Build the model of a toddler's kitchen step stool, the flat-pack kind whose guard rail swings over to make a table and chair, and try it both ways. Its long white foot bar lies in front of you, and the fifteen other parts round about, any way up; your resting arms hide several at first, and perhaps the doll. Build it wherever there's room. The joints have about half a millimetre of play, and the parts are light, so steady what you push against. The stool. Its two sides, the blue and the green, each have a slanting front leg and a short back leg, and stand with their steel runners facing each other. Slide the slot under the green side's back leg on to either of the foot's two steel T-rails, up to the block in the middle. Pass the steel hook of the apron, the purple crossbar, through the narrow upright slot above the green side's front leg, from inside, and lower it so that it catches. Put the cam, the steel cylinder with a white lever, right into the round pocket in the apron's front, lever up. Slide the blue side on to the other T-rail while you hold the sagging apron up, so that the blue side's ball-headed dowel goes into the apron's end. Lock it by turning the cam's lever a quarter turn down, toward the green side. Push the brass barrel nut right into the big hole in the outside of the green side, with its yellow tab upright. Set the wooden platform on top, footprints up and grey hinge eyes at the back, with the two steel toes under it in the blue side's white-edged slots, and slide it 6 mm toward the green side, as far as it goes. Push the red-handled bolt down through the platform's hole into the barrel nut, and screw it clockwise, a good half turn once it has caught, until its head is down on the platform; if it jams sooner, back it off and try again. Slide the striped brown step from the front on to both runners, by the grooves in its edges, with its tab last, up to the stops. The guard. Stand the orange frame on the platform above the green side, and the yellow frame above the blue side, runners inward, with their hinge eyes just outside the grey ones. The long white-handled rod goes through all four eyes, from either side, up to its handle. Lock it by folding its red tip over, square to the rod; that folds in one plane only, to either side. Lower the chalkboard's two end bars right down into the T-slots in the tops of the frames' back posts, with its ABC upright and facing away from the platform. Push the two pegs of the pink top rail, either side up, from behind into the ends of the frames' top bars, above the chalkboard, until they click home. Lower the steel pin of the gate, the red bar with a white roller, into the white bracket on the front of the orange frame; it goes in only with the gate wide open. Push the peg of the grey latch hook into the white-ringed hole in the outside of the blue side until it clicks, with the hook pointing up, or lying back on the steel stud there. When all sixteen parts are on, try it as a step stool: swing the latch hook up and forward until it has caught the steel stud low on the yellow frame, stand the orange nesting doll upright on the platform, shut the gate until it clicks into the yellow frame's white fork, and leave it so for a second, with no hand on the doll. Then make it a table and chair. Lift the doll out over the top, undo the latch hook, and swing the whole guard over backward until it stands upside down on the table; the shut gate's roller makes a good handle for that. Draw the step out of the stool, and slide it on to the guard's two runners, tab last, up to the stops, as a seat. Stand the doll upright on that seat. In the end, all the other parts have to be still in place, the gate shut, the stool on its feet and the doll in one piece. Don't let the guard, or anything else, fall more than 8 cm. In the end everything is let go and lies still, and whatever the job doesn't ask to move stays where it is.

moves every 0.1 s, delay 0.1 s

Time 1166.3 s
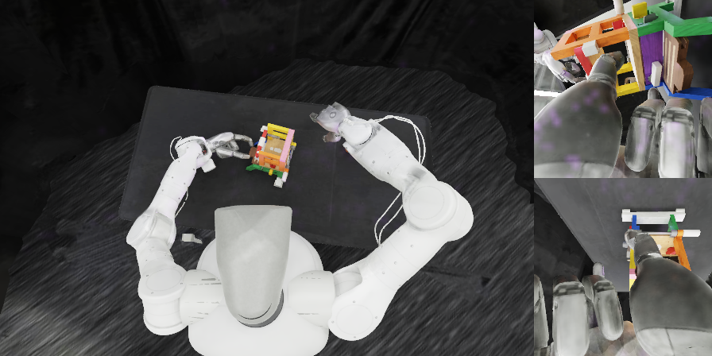C572 R544759380501597524544521413050e587674291 L478793373588533467514549586057e407757289

R487495498501494499500
R490496499501495499500
R489497499500495499500
R486497498500494499500
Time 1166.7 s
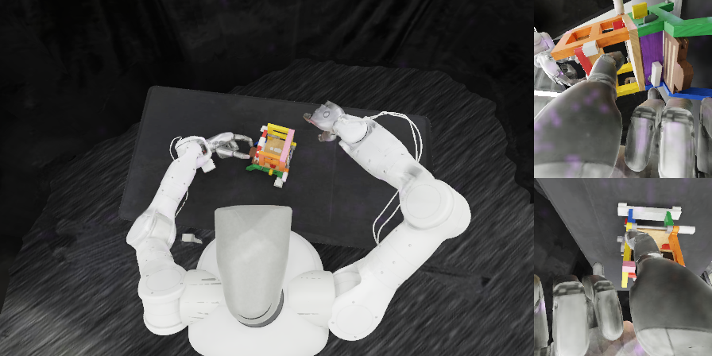C572 R539757379500597525551521417050e585673292 L478793373588533466514549586057e407757289

R485497498501494499500
R486497498501494499500
R486497497501494499500
R486497498501494499500
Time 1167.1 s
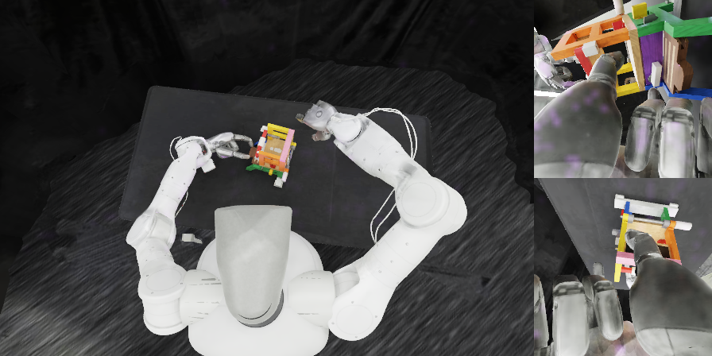C572 R533756379500597526558521421050e582672293 L478793373588533466514549586057e407757289

R490498499500495499500
R490500499500495499495
R487500498500494499495
R485500497501494499500
